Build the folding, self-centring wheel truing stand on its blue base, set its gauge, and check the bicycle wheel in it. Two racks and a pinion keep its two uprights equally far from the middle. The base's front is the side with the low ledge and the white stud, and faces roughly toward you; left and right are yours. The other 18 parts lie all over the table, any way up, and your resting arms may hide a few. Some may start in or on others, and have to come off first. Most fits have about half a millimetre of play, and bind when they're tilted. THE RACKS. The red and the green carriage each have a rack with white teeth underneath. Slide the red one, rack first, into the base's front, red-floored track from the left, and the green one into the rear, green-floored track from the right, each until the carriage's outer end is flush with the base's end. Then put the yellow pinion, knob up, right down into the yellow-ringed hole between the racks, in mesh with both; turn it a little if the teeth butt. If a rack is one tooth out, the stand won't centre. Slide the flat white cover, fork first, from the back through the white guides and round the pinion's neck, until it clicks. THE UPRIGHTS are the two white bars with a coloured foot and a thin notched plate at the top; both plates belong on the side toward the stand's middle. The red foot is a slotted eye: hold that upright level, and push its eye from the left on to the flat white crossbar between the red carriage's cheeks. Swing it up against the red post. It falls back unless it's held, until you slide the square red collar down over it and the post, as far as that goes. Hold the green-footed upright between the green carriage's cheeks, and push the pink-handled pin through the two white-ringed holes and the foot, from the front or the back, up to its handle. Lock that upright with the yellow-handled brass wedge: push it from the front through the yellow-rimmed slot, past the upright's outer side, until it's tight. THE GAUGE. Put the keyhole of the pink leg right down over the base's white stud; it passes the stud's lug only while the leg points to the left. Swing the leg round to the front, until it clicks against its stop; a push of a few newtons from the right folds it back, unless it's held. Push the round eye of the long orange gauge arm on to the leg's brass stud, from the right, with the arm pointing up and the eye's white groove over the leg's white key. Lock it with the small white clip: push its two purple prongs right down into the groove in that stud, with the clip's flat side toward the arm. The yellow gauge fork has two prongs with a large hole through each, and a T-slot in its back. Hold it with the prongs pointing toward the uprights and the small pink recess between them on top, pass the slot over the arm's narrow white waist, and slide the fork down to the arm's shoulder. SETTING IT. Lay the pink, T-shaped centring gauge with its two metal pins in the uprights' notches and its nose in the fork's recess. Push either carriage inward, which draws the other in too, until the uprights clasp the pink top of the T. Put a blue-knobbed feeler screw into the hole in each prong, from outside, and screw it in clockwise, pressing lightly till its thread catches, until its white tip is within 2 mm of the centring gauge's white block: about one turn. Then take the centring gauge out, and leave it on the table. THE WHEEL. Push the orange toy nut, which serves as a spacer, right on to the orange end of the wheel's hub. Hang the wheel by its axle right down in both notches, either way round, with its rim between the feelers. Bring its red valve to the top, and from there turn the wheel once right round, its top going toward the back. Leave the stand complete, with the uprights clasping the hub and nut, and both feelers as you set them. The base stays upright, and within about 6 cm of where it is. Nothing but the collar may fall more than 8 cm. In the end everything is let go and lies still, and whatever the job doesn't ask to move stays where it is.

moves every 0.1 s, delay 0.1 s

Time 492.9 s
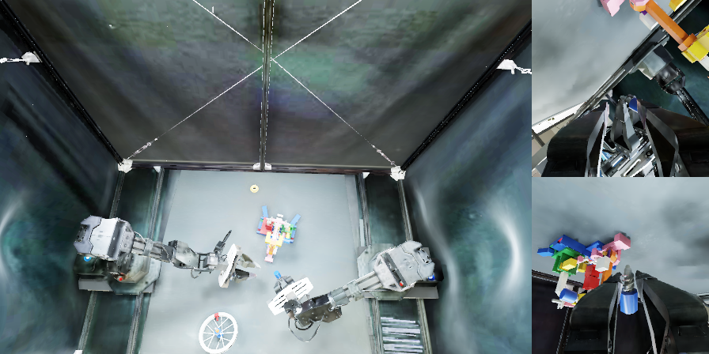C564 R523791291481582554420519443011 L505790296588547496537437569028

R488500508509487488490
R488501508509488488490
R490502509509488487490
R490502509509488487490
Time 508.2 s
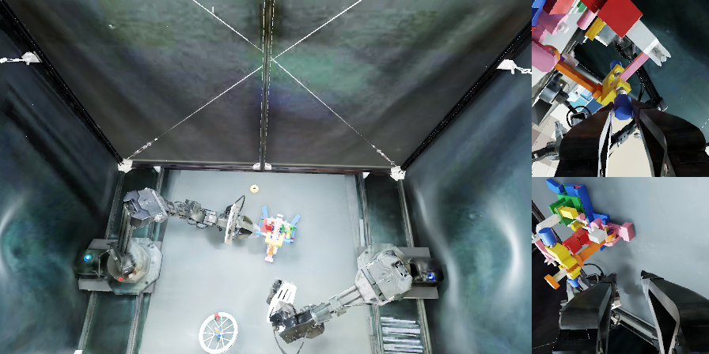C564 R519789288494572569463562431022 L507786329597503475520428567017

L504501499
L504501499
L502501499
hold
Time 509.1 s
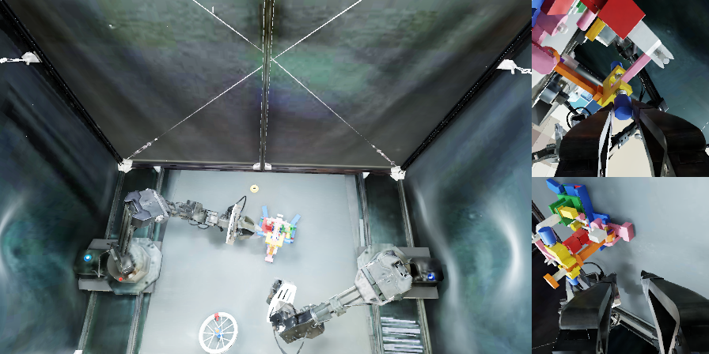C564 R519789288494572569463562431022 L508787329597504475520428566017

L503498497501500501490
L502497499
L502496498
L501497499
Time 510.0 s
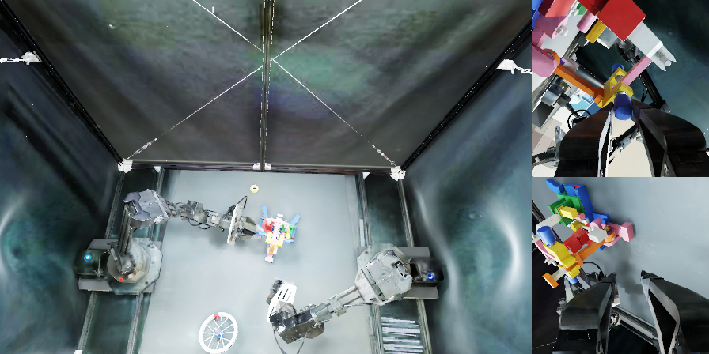C564 R519789288494572569463562431022 L509787329597505475521428566017

L500498499
L499498500
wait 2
L499499500
L499500499501501499490
L499500500513501496490
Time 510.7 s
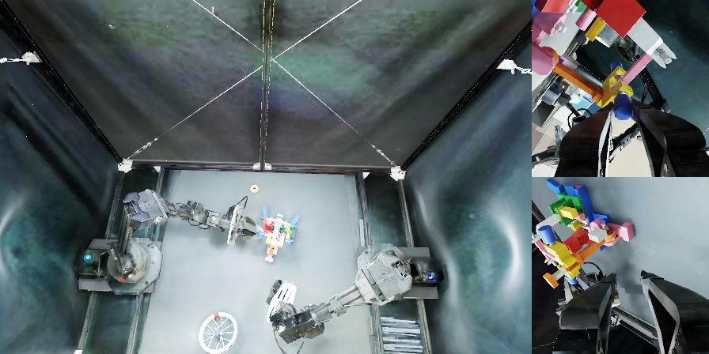C564 R519789288494572569463562431022 L509786328597505474521427566017

L499501500526502494490
L500500501541503490490
L500500501551503487490
L501499501556504485490
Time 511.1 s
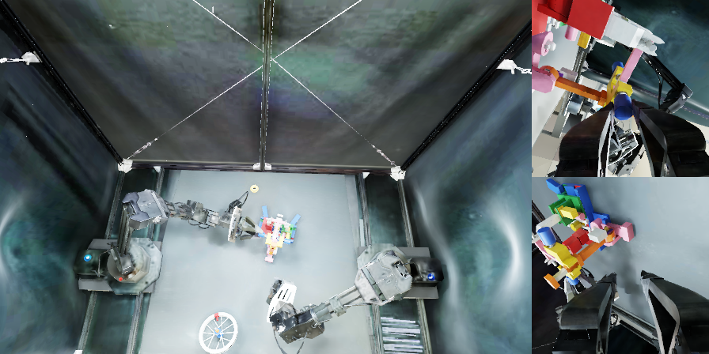C564 R519789288494572569463562431022 L509786328596505474514407535017

L502499502557504485490
L502499502557504486490
L502499502558504486490
L502499501558504485490
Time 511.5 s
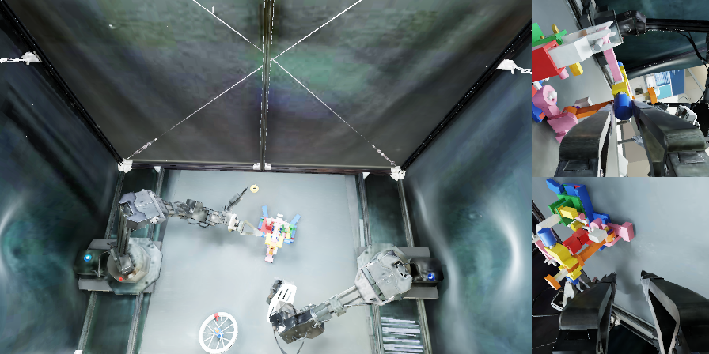C564 R519789288494572569463562431022 L509786327596506473493410456017

L502499501558504485490
L502500500557503485490
L501501499557504486490
L500501498556503486490
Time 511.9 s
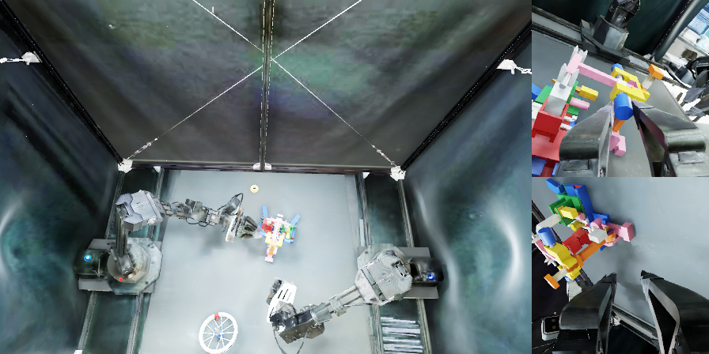C564 R519789288494572569463562431022 L509785328596507473476466409017

L500502498556503486490
L500501499556503486490
L499502499555503487490
L499502499555503487490
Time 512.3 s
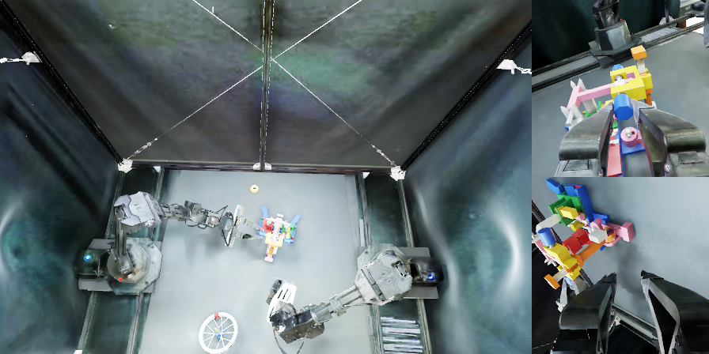C564 R519789288494572569463562431022 L509785327596507473473540413017

L500503500555503486490
L500502499555503486490
L500504501555502486490
L501503502554502486490
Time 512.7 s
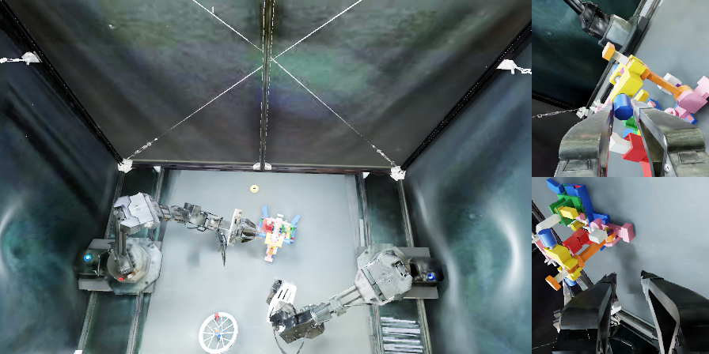C564 R519789288494572569463562431022 L509786326596508474483592465017

L502503502554503486490
L501503501547503487490
L501503502541502488490
L501503501523501493490
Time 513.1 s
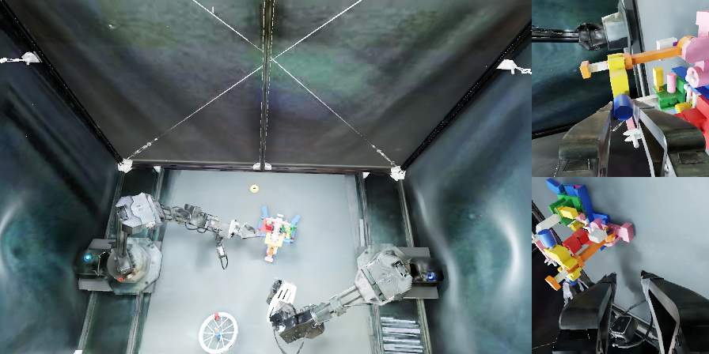C564 R519789288494572569463562431022 L509786326596508475500596530017

L501503502508500497490
L501503502
L501503502
L501503502
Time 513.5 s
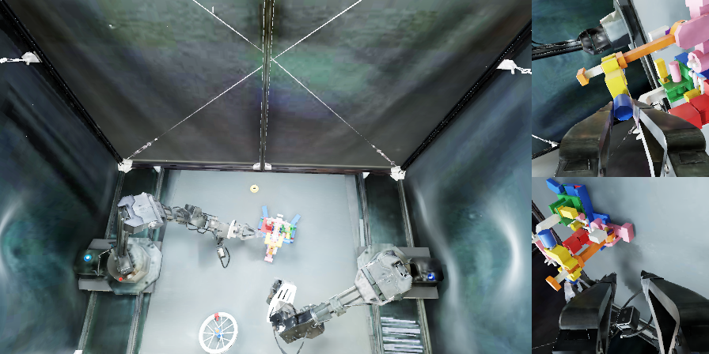C564 R519789288494572569463562431022 L509786326596508475502593537017

L501503502
L501502502
L501502502
L501502502
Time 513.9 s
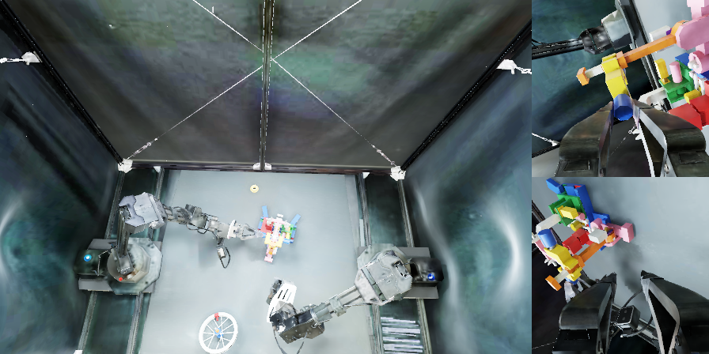C564 R519789288494572569463562431022 L510786327597507475503593536017

L500503501
hold
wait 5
L500500500500499500514
L499501501500499501514
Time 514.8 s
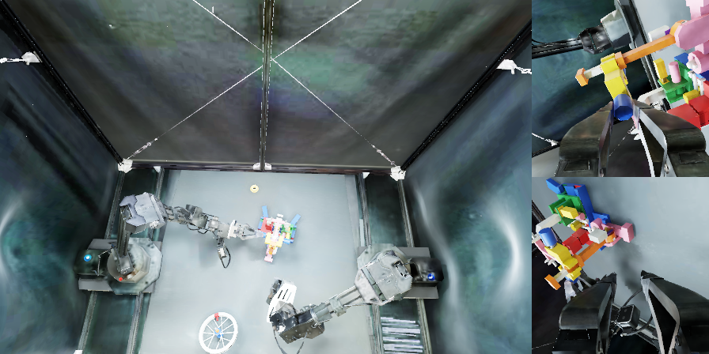C564 R519789288494572569463562431022 L510786327597507475503593536018

L499500500500500501512
L499500499
L500499498
L500498499
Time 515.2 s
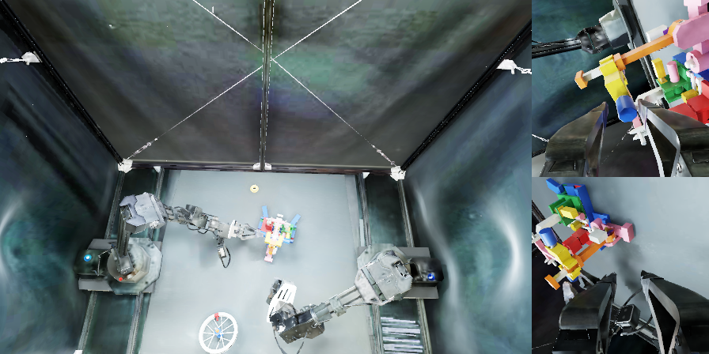C564 R519789288494572569463562431022 L510787327597507475502593537030

hold
L501498499478499504500
L502498498456498508500
L502498499444497511500
L503498499442497511500
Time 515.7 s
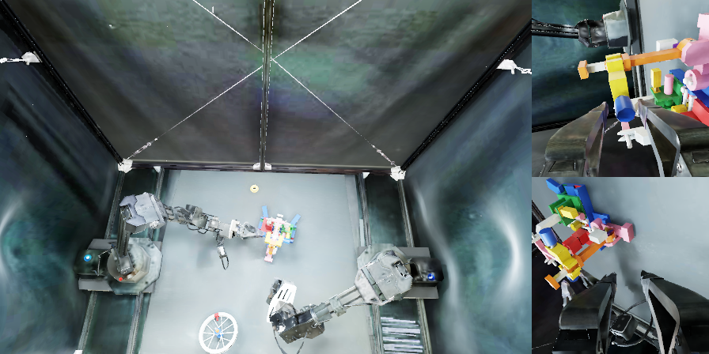C564 R519789288494572569463562431022 L510787327597506475494600502030

L504498499442498512500
L505498499442498512500
L506497499443499512500
L505498499443499512500
